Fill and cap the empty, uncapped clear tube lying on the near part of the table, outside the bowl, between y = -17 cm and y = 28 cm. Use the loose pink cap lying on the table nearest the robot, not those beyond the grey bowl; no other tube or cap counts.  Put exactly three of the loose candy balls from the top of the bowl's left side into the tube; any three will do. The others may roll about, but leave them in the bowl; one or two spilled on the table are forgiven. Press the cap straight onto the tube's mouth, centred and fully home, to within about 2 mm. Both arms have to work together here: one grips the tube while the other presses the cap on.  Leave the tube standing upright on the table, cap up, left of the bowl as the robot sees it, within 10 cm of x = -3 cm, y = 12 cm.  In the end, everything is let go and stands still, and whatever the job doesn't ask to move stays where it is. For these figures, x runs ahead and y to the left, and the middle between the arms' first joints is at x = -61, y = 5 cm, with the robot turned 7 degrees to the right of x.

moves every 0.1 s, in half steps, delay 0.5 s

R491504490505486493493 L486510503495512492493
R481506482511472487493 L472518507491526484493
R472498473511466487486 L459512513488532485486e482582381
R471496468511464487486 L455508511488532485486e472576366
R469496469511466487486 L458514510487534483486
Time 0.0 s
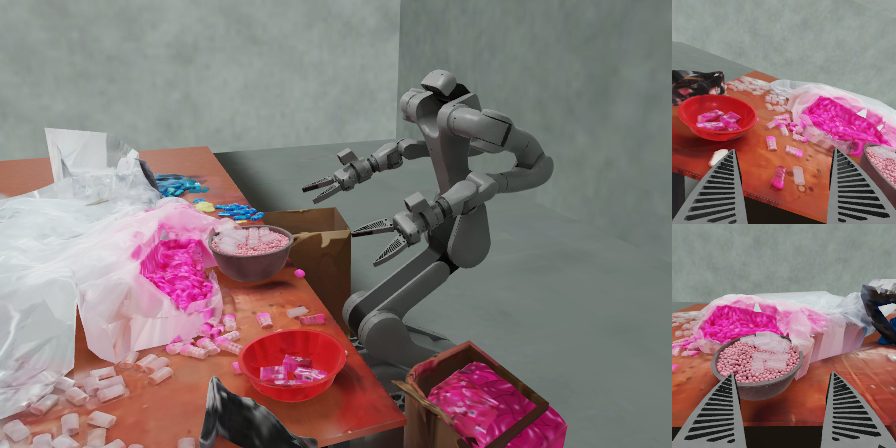C520 R474664765411533468465499594119e630628798 L516667639412534467456469584119e665628705

R466494471513466488486 L457514508487532483486
R465496474516466486486e299536591 L454518509488530481486
R464496476517466487486e305500591 L455520507489530479486
R462500482521468489486 L452522504490526475486e420480299
R462500482521470489486 L449524501491524473486e417430276
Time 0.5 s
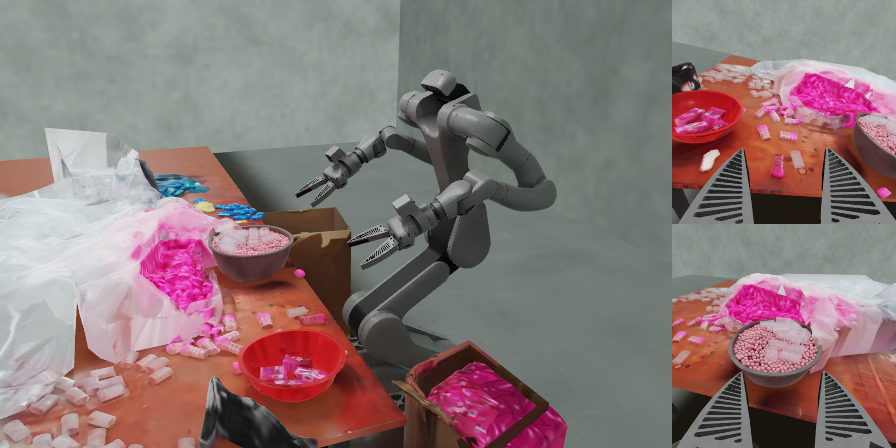C520 R469667759430549449440498580093e604647811 L510674641413547485475483595094e659642683

R465502479522470487486 L450542492490520462486e385398260
R458502487526472488486 L445552487490518452491e339378263
R454500487527472491486 L442558479490510445500e307340270
R450494486528474493486 L439560463488502438500e284308292
R451488482528474493486e367358503 L445566440488490434500e272300332
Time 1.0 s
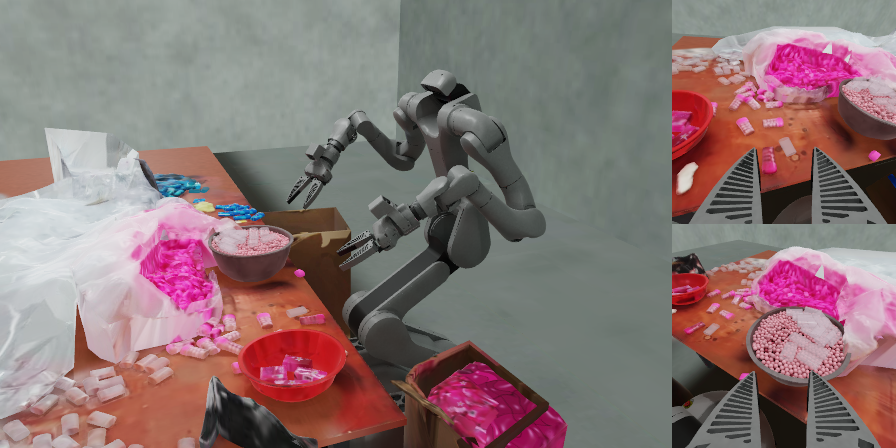C520 R462669751455565439419499558061e559649829 L500680645420560502495490599064e640648649

R438474484527476495486e368380476 L451564408486476433500e276288374
R421466488530480500492e369418440 L449548388485466441500e293284414
R424466475533476497500e364432410 L448540392488458445500e301290449
R424466468538472495500e359418391 L443536392489452447500e302298477
R423462461544470497500e358398374 L441532393489448447500e298306505
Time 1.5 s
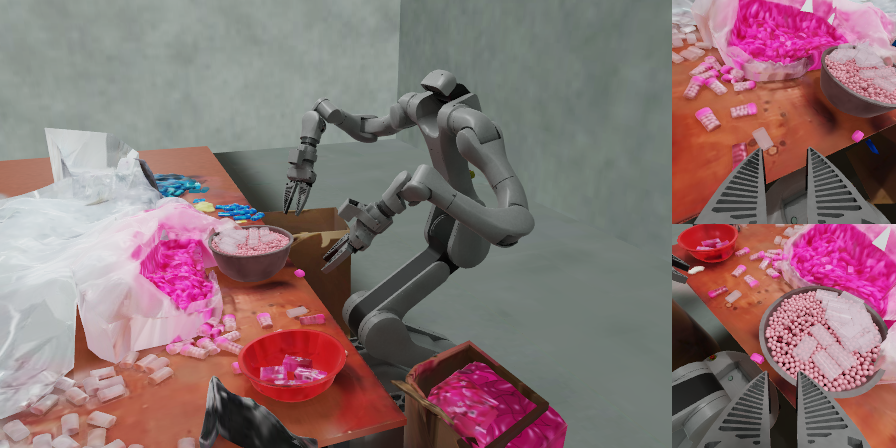C520 R458676744484584447406503534030e525627836 L490692660440579516508487599055e614631618

R429456472536476500500e391404403 L435530393489444447500e296322534
R440452484526484505500e426414435 L427526397487444448500e294340563
R450448490512492509500e459434466 L420516399485448454500e307366585
R464456487498498510500 L418500410483456464500e335398596
R491488495 L416484438486470480500e377434592
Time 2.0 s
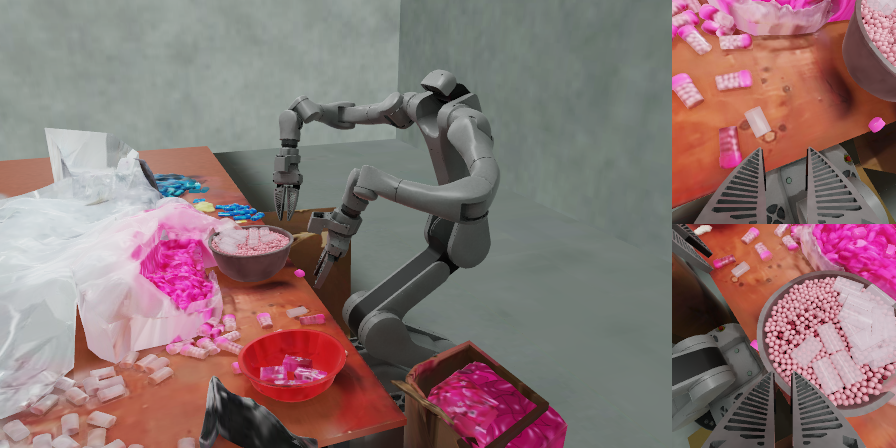C520 R451679739498593462402506520021e505613827 L486704660467594512495485599055e578606608

L439478480495490496500
Re497480501 L475496504500496494500
Re497478503 L489508502502494490500
R487488500 L490512503501494492500e458490551
R494494500 L497514503501496492500e463488550
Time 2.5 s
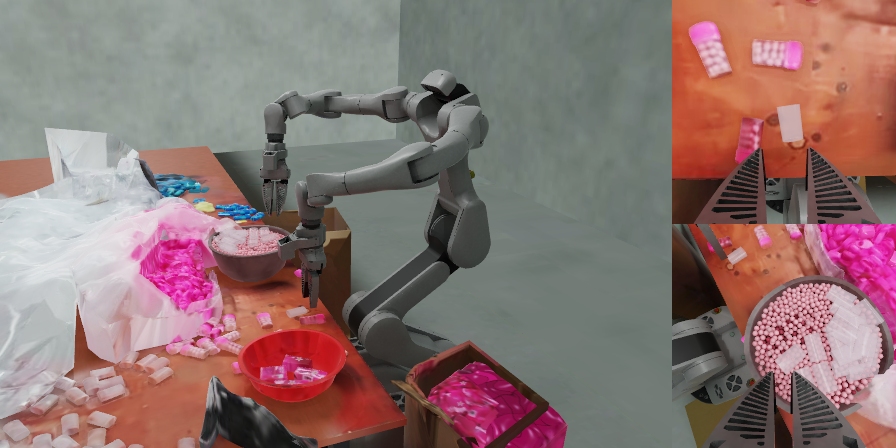C520 R443674737498596473401502514021e494602818 L476711648498600502461497592055e546588619

L478496503499496496500
L486502503499496496500
Re497484501 L495508502500496494500
Re497482501 L499510502500496494500
R490490498 L501506504
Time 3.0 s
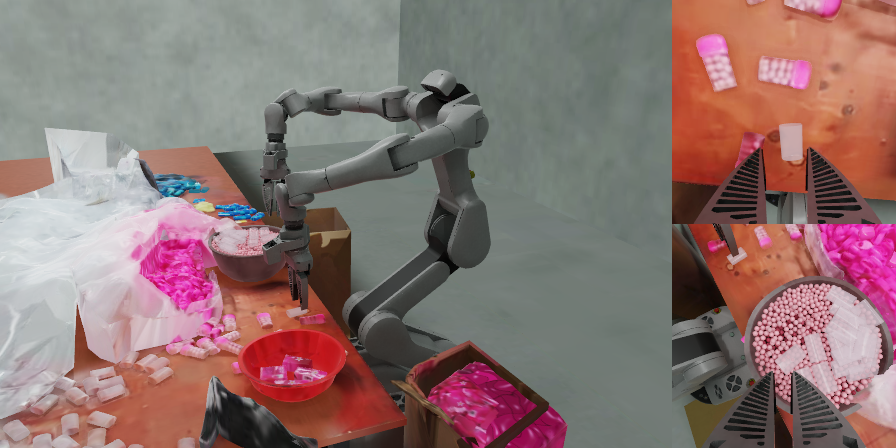C520 R443673737498596473401502514021e494600818 L473713648505600503457499590055e534586632

R496496499 L502504505e491502518
L502502501e493500512
L494494500
L497496501
L497496501
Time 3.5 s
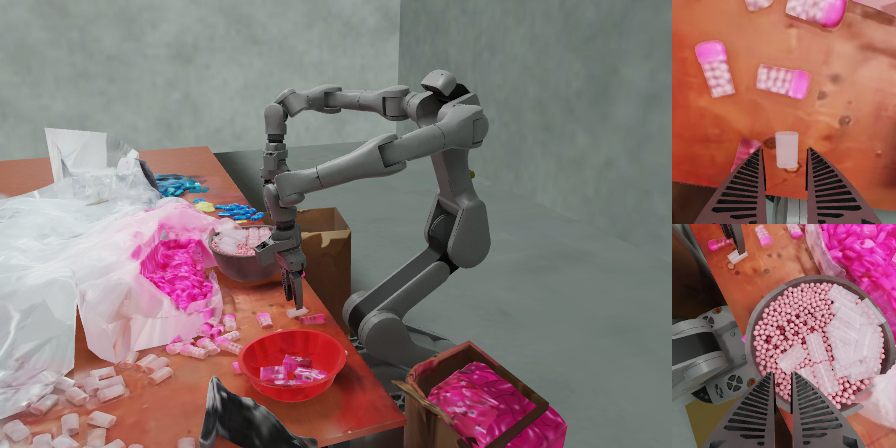C520 R443673737498596473401502514021e494598819 L470714649508600504453501588055e529587640

hold
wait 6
L499512502
L499522504
L501528504
L503524503
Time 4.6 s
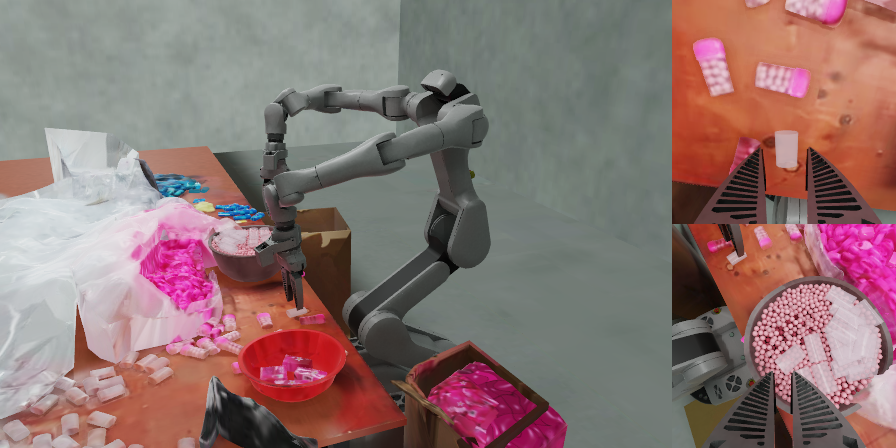C520 R443673737498596472401502514021e494598819 L470714649509600504453501588055e528587642

L503518503
L504516501e496518511
L504516501
L504516499
L505516498
L505516498
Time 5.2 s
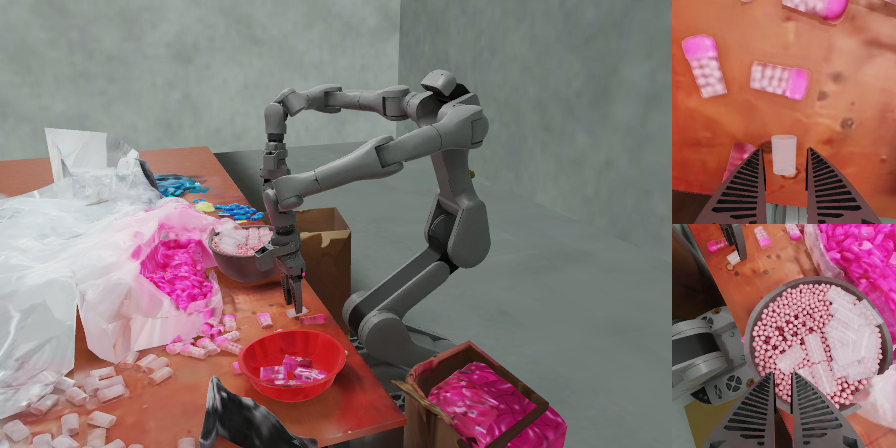C520 R443673737498596472401502514021e494598819 L470718649508600504453501588055e527590645

L505512498
L505508498
L505506498
L505504498
L505504498
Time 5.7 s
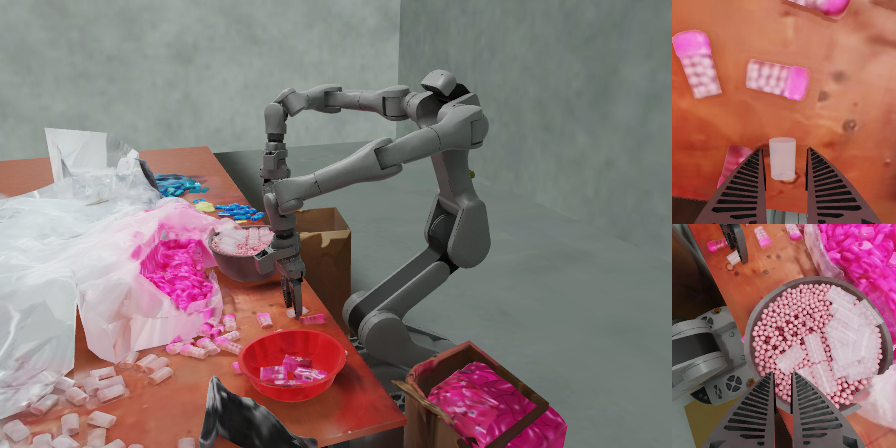C520 R443673737498596472401502514021e494598819 L470721650508600504453500588055e527592646

L503504497e502510501
L501504496e499510502
L504506495e499512502
L504504495
L502504494e499510504
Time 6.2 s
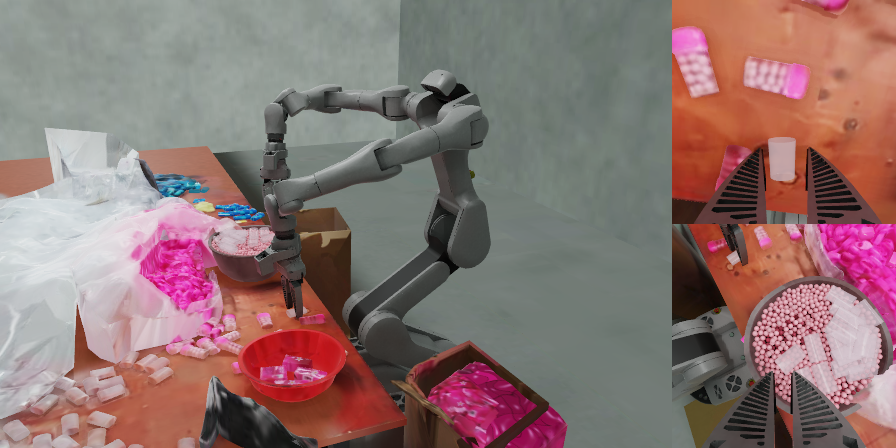C520 R443673737498596472401502514021e494598819 L470721650508600504454500589055e526593647

L501504496e498510506
L505506498
L505504498
hold
Le499508504
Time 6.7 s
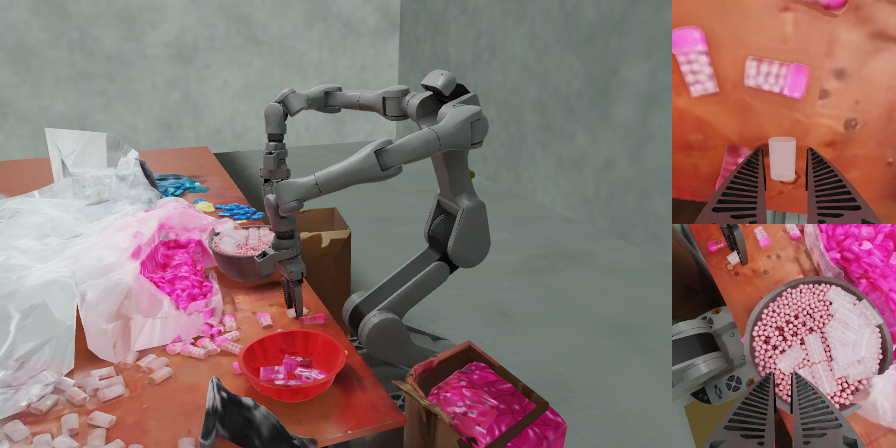C520 R443673737498596472401502514021e494598819 L470721650508600504453500588055e527593646

Le498510506
Le498510506
Le499510504
Le499510504
Le498510506
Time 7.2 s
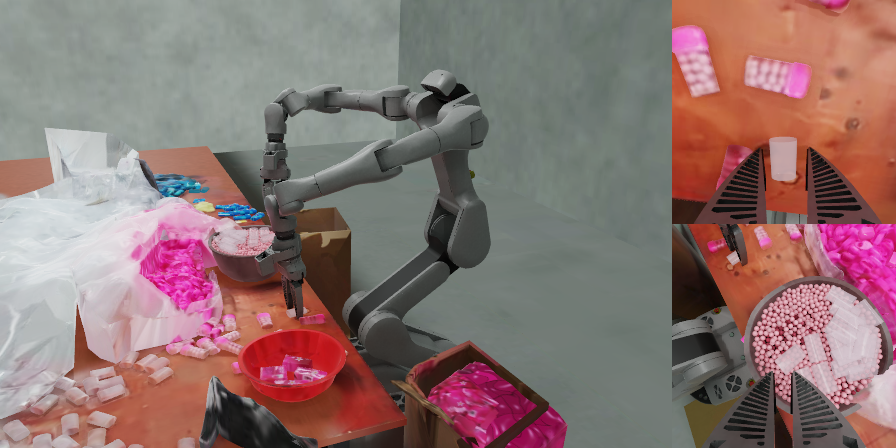C520 R443673737498596472401502514021e494598819 L471722650509600504454501589055e527593646

L501504498e498510506
Le499510504
hold
L504504495e497508508
L504504495e497506508
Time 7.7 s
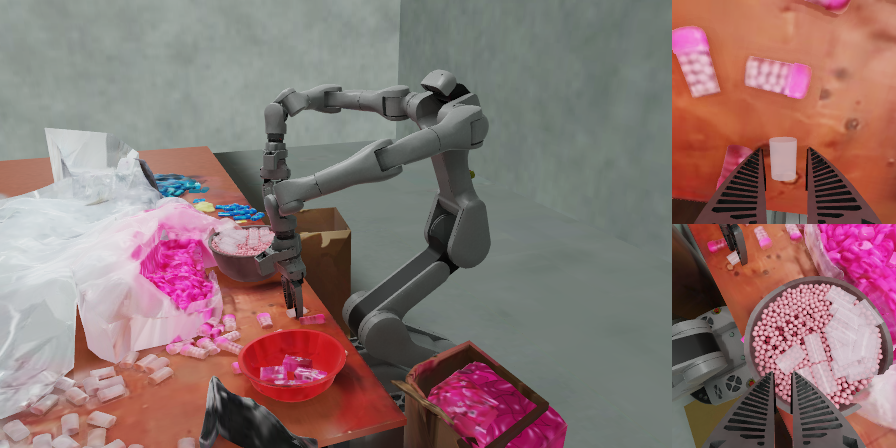C520 R443673737498596472401502514021e494598819 L470722650509600504454501589055e527593646

L500500500502500501493
L500500500502500501493e497506508
L501502498500500500486e497506508
L496498499500500500486
L501500498500500500486
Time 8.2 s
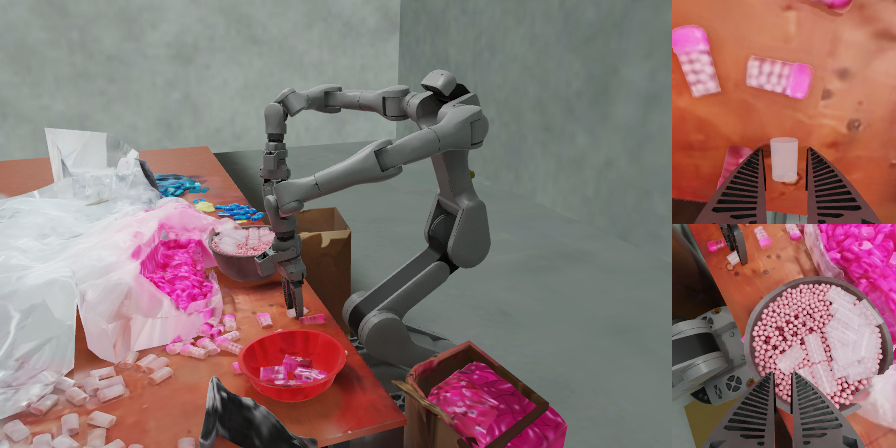C520 R443673737498596472401502514021e494598819 L470722650509600504453501588055e526593647

L504504499499500497486
L503504497498500499486
L504506501500502500493e502504494
L501504496500500500493
L505476504500508506493
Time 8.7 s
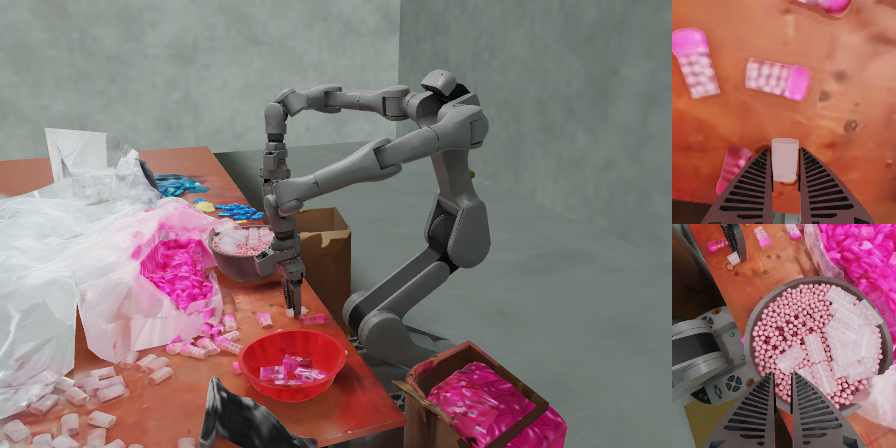C520 R443673737498596472401502514021e494598819 L470721650508600505453499588034e526593648

L506446513498516512490
L501450504498512512490e537440426
L498468506498516516490e540454438
Re498484499 L499482515498524523490
Re498482499 L502480524499528527490
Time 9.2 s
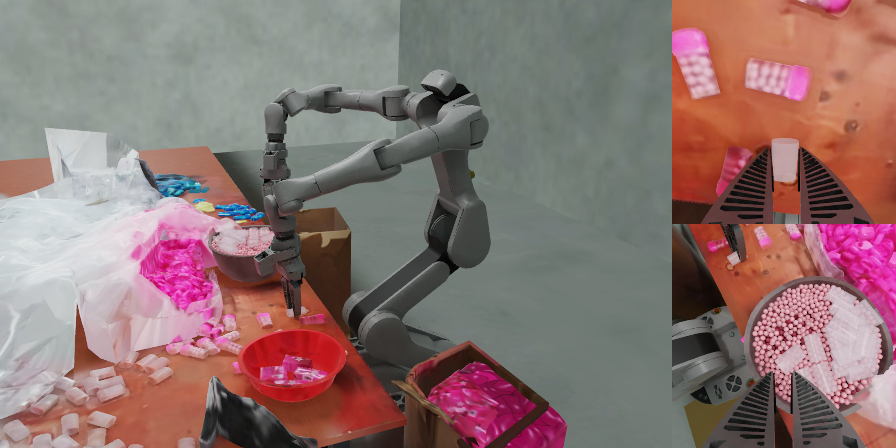C520 R443673737498596472401502514021e494598819 L470721651508600505456499590033e528591644

R488488498 L502480524499528527490
R494494500 L501480526501528526490
L501482528501528526490
L502482529501528526490
Re498484499 L504480531501528526490
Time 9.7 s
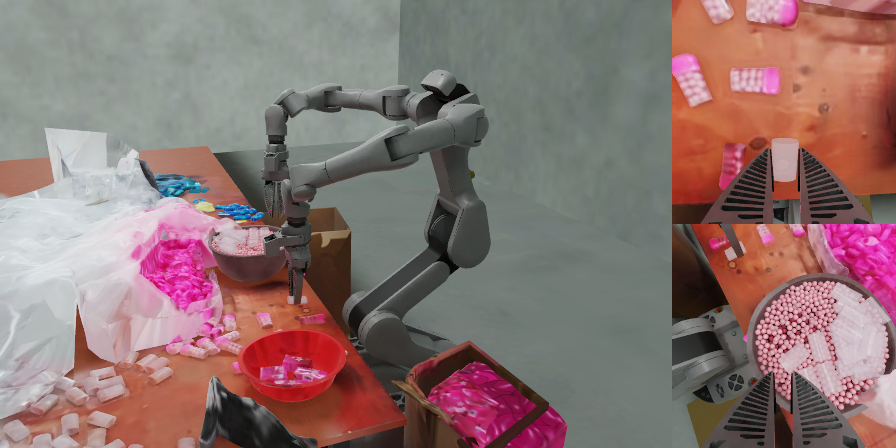C520 R444674737498596473401502513021e494597819 L470713655491600502475495597033e538580628

Re498480499 L503482533501528528490
R489488496 L502484535502526529490
R496500494504498501500 L505486538505524527490
R505512491506496500500 L507488539507524528490
R506512489508494501500 L508490543509522529490
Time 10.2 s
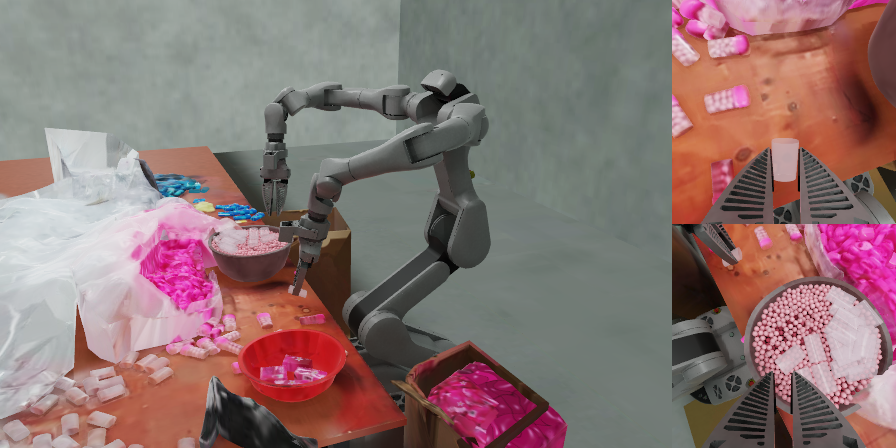C520 R445675738499596473401503513021e493595819 L470708661469595507504493600033e551577616

R505514491508494501500 L509492546509520529490
R505512491507494498500e487480478 L508492550510520531490
R505514491507496498500e487478478 L508492550512520530490
R496500482505494504500 L507494551515518529490
R504506484506494502500 L504494553516516531490
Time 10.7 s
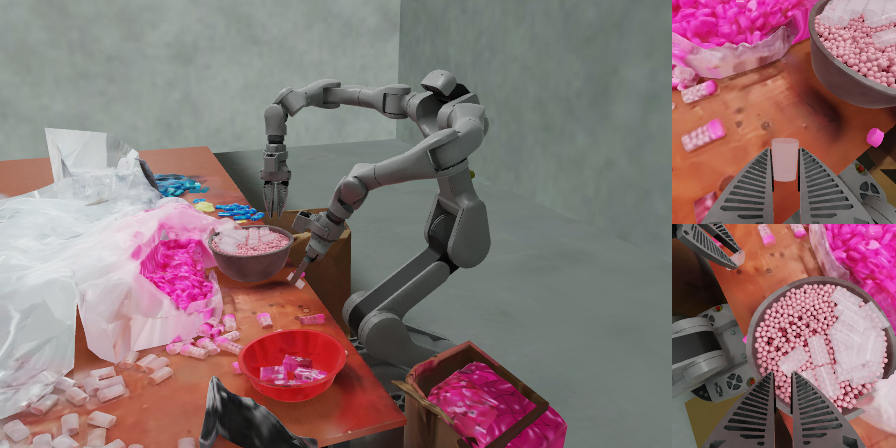C520 R445675735499597476401501511021e492593817 L468704670447583520529496596033e564581608

R504512489508494501500 L507496556519514530490
R503514492508494501500 L508500554519514530490
R505512491508494501500e488480474 L505500555519514530490
R505512491508494501500e489476472 L507502558519514528490
R498502482506494502500 L507502556518512526490
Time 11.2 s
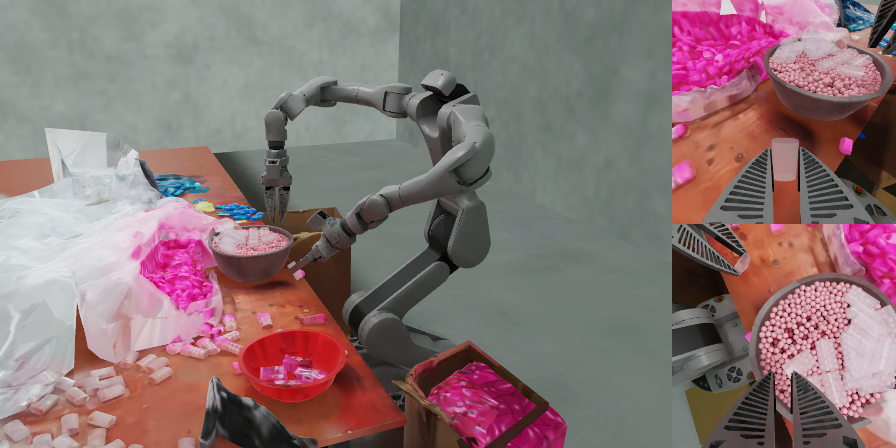C520 R447679732501598481400502505021e489590811 L467700683431561538547499588033e573591605

R501504485504496501500 L508502550517510523490e485572524
R505508491504496499500 L508502543515510518490e489566524
R503506497e496482488 L513512528508506507490
R503506499e497478490 L511508523506504506490
R493496491501498503500 L504498523507504511490
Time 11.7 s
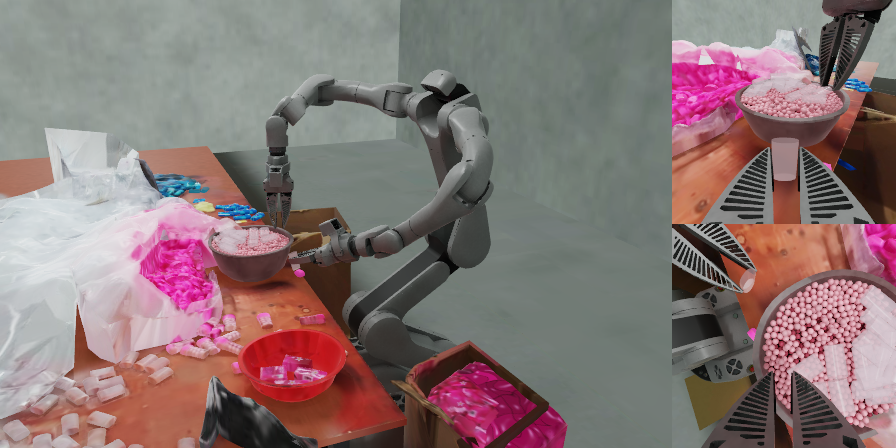C520 R448682730501599488400501501021e487587805 L465698696423533554558501582033e572605607

R496498492 L506500524507504511490
R500502494 L505500521505504508490
R501502498502498501500 L506500519506504506490
R501504498e499478491 L506498519506504506490
R501504498e499474491 L506498517504504506490
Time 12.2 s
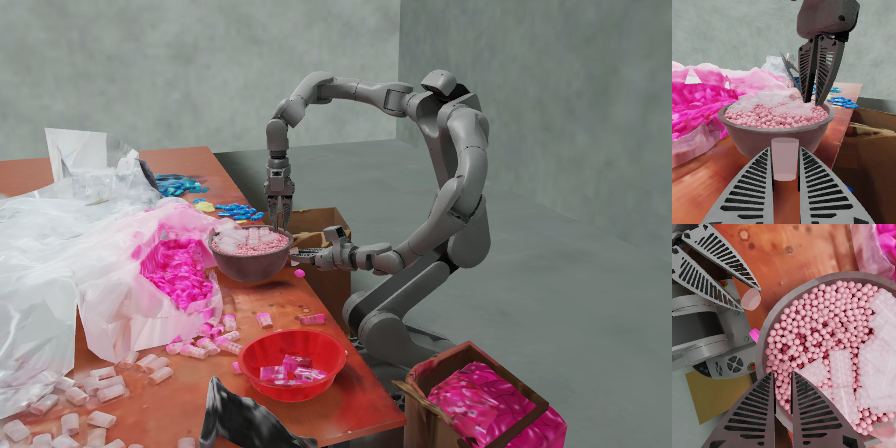C520 R449684729502600490400502499021e485585802 L465698703422519560561502579033e569616611

R491492490499498502500 L506498517504504506490
R496496494 L504498512502504505490
L505500508
L504500506
L506498506
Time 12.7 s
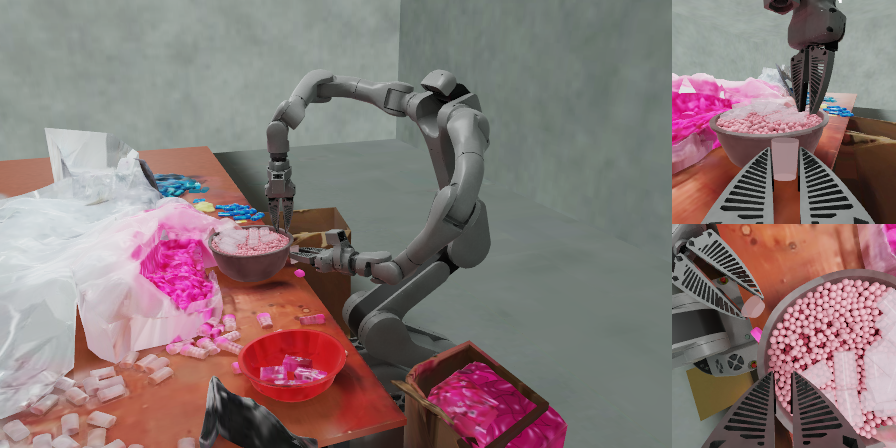C520 R450685728502600492400502498021e485583800 L465697706423512562563502578033e567622615

L507498505
L505498504
L505498504
L505498504
L505498504
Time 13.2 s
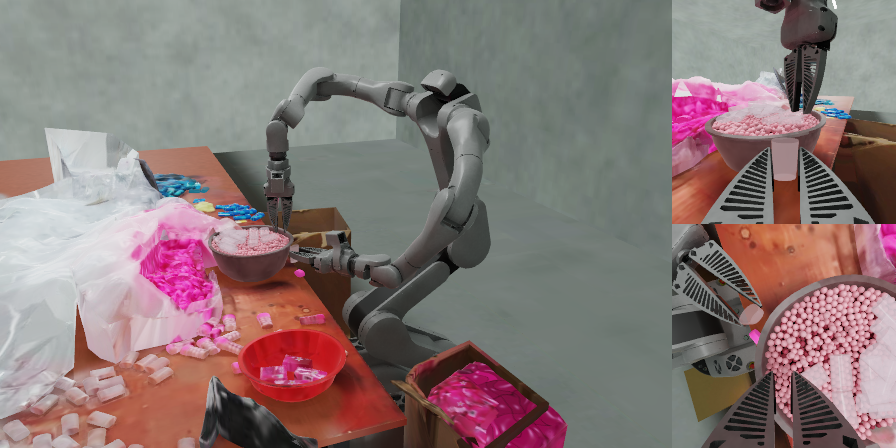C520 R450685728502600492400502497021e485581799 L465697707423510563564503577033e566624616

L505498504
L503498503
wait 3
R498514499
R498524499
R500528500
R499526502
R497520501e498494493
R499518502e498490493
R496506492
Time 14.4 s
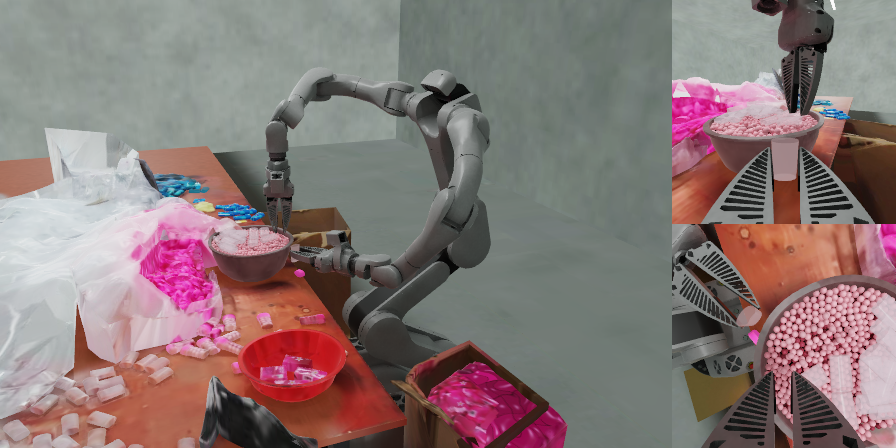C520 R449686727502600491400502497021e485582799 L465697708424509564564503577033e566624616

R499510496
R503514499
R506516502
R506512502
R506508502e499494496
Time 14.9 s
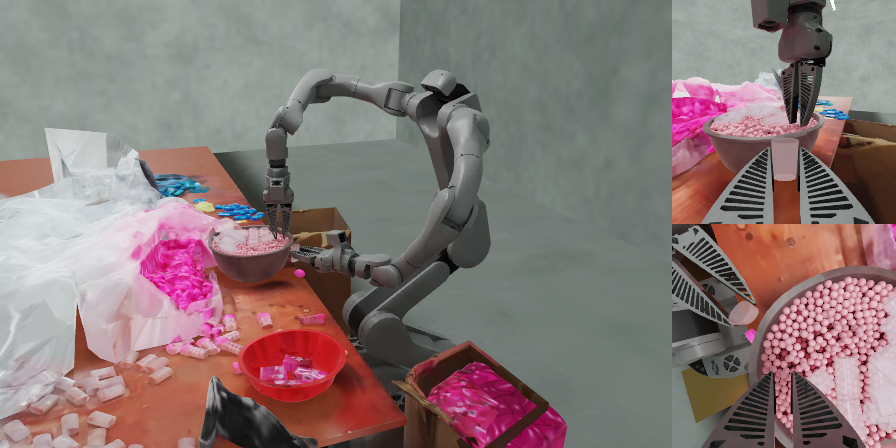C520 R448691727502600492400501497021e484582798 L465697708424509564564503577033e566624616

R504506501e499492496
hold
hold
hold
R503502499500500500495
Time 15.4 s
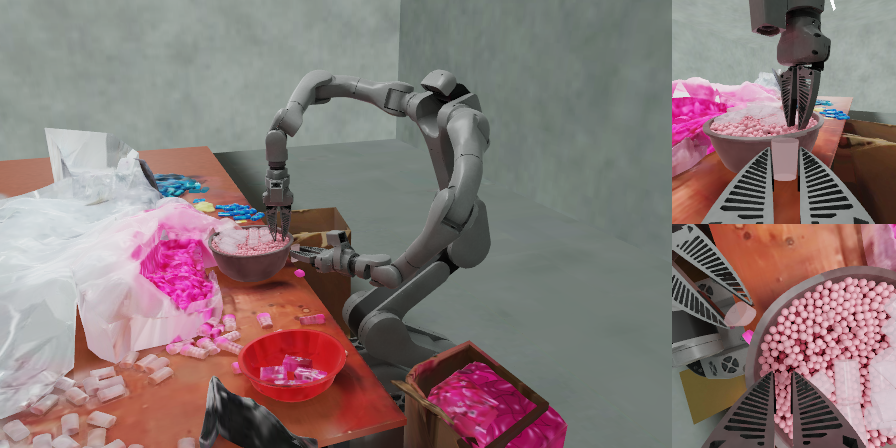C520 R449693727502600492400502497021e484583798 L465697708424509564564503577033e566624616

R503502499500498500495
R502502501500500500494
R502500501500500500494
R502500501500500500495
R504500501500500500495
R502500501500500500495
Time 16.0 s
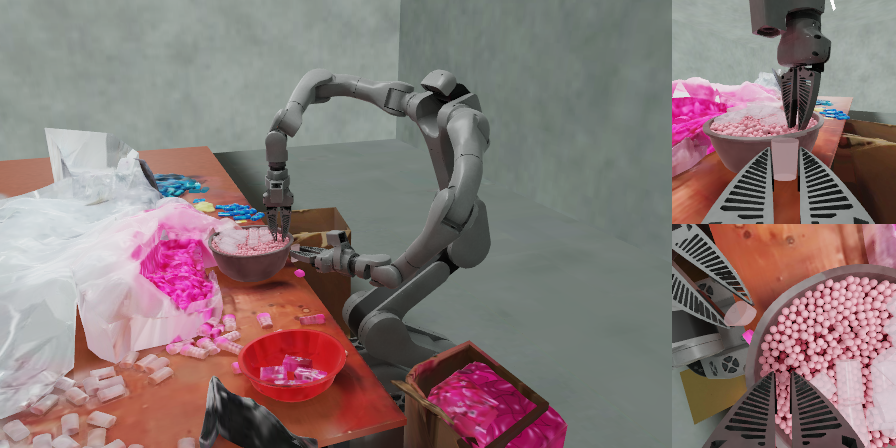C520 R449693727502600492400501497016e484582798 L465697708424509564564503577033e566624616

R502500501500500500495
R502500501500500500495
R506472494500500500507
R514442486
R526452463
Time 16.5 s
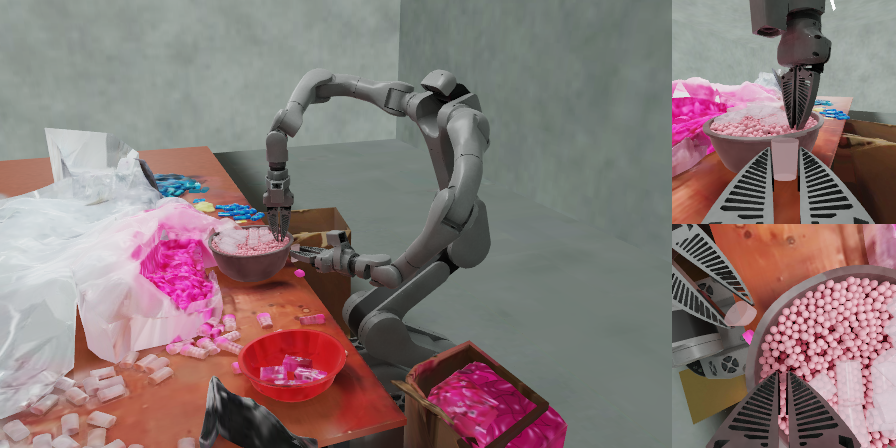C520 R449693727501600492400501496009e484581797 L466697708424509564564503577033e566624616

R538478448
R529496466
R529504472e496490464
R532504465e497486461
R523498461
R513498477
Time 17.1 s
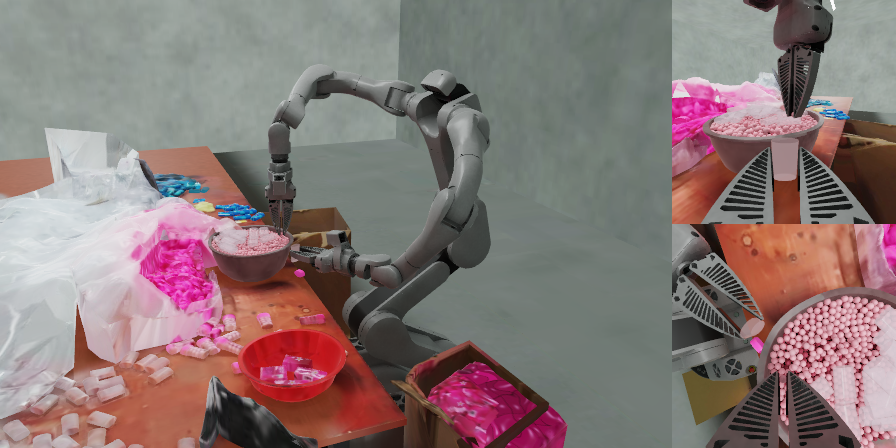C520 R452685722501600491400501497009e484578795 L466697708424509564564503577033e566624616

R514500484
R519502483e501482475
R517504483e501476473
R503496480
R505496485
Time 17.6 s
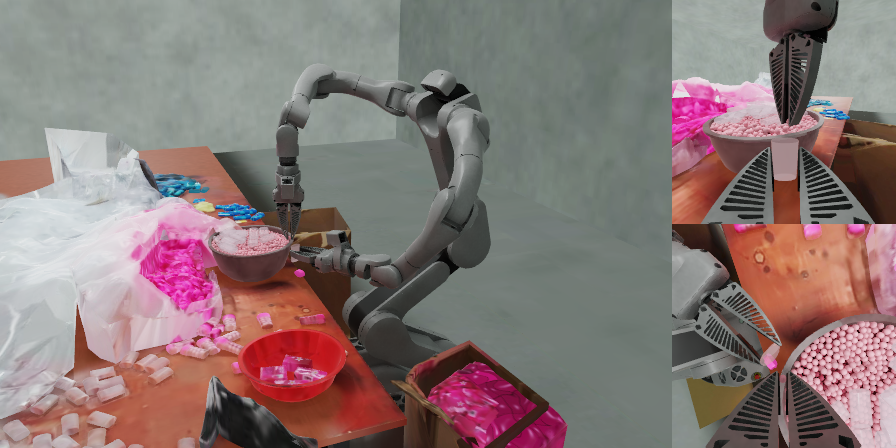C520 R459685712501600491400501496009e483576787 L466697708424509564564503577033e566624616

R508502490
R508502490e502482482
R512504491e504478482
R503498486
R503500491
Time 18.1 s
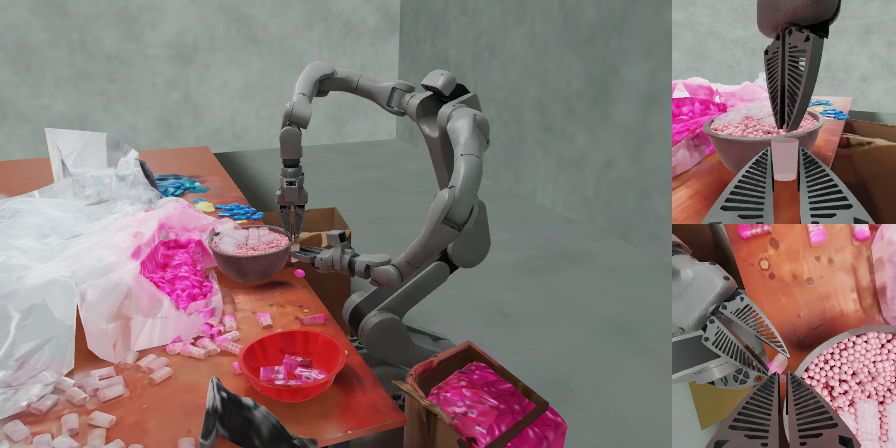C520 R462686709501600492400501496009e483574782 L466697708424509564564503577033e566624616

hold
Re502492494
Re502492494
hold
hold
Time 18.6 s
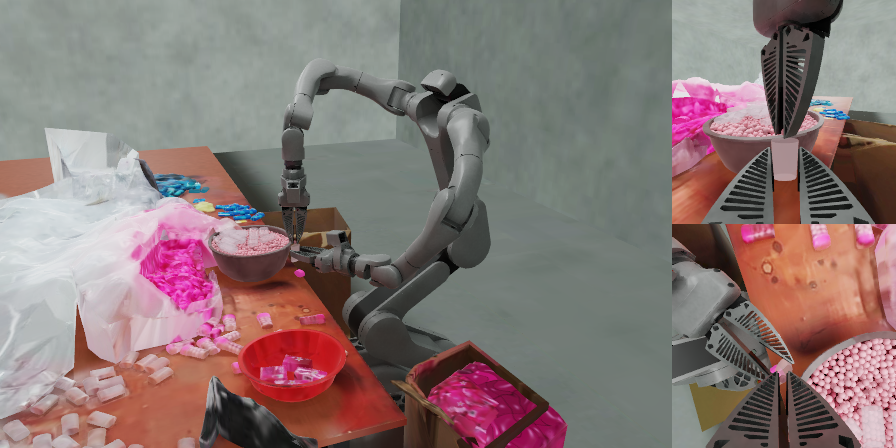C520 R463686707501600492400501496009e484571780 L466697708424509564564503577033e566624616

hold
hold
hold
R500500500500500500514
R500500500500500500513
